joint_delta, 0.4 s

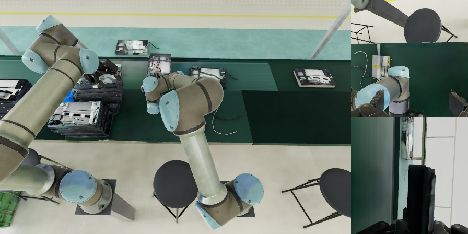R joints 118 -45 82 -27 118 -85, 722 73 99, 99 0 -15, 15 1 99, 23. L joints 78 -100 104 -97 -121 -13, 417 239 336, -7 -51 -86, -4 86 -51, 87. Camera -172 -46 981, 54 0 -84, 1 -100 1

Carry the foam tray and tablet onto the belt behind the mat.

R486546436577479526477 L500500500500500500501
